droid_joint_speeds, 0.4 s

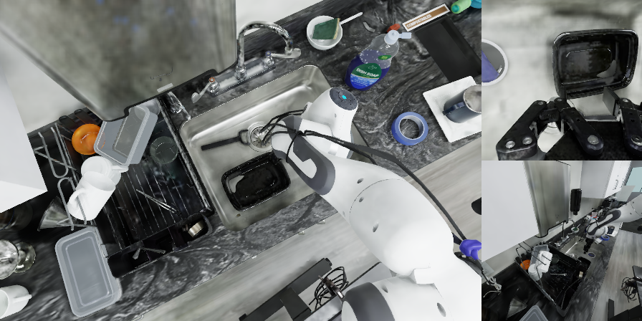R joints -25 50 0 -92 24 132 -32, 608 -224 8, 1 32 -95, 20 93 31, 55. Camera 491 14 975, 19 -12 -97, -56 -83 0

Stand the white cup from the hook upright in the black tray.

[0.03, -0.34, 0.00, 0.13, 0.03, -0.62, 0.48, 0.21]
